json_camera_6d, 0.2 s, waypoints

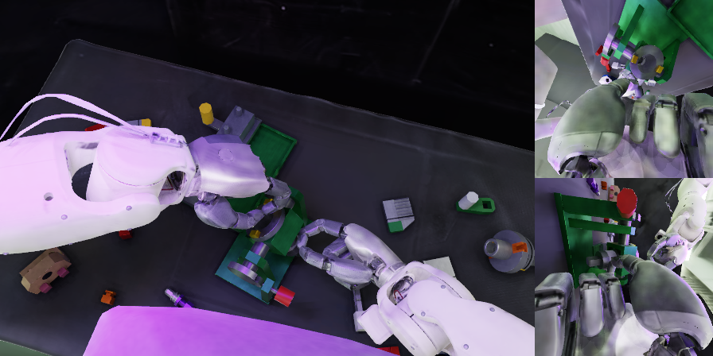R 49 107 716, -98 0 20, -18 42 -89, 0, tips -35 -93 188, -35 -95 192, -21 -75 99, -2 -79 93, 15 -87 82. L -2 54 651, 30 54 78, 68 -70 22, 0, tips -37 93 188, -38 98 190, -20 75 102, 0 77 95, 19 83 84. Camera 796, 0 -40 -92
{"right": {"position": [0.049, 0.107, 0.716], "rotation": [0.090, 0.909, 0.408, -0.184, 0.417, -0.890], "gripper": 0.000, "thumb": [-0.035, -0.093, 0.188], "index": [-0.035, -0.095, 0.192], "middle": [-0.021, -0.075, 0.099], "ring": [-0.002, -0.079, 0.093], "little": [0.015, -0.087, 0.082]}, "left": {"position": [-0.002, 0.054, 0.651], "rotation": [-0.666, -0.470, 0.579, 0.684, -0.695, 0.221], "gripper": 0.000, "thumb": [-0.037, 0.093, 0.188], "index": [-0.038, 0.098, 0.190], "middle": [-0.020, 0.075, 0.102], "ring": [0.000, 0.077, 0.095], "little": [0.019, 0.083, 0.084]}}

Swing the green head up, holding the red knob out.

{"right": {"position": [0.048, 0.109, 0.720], "rotation": [0.091, 0.910, 0.405, -0.185, 0.415, -0.891], "gripper": 0.000, "thumb": [-0.035, -0.093, 0.188], "index": [-0.035, -0.095, 0.192], "middle": [-0.021, -0.075, 0.099], "ring": [-0.002, -0.079, 0.093], "little": [0.015, -0.087, 0.082]}, "left": {"position": [-0.002, 0.054, 0.651], "rotation": [-0.668, -0.470, 0.577, 0.682, -0.697, 0.222], "gripper": 0.000, "thumb": [-0.037, 0.093, 0.188], "index": [-0.038, 0.099, 0.190], "middle": [-0.020, 0.075, 0.102], "ring": [0.000, 0.077, 0.095], "little": [0.019, 0.083, 0.084]}}
